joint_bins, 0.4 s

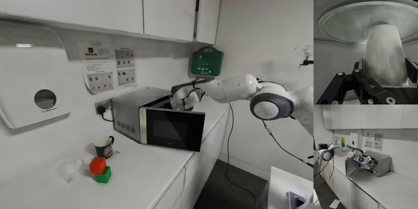R joints 6 45 -10 -74 93 152 -98, 901 21 127, 79 40 -46, -45 90 1, 67. Camera 301 697 549, 60 -72 -36, -77 -64 0

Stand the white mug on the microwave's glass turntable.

128 128 128 128 128 128 128 80
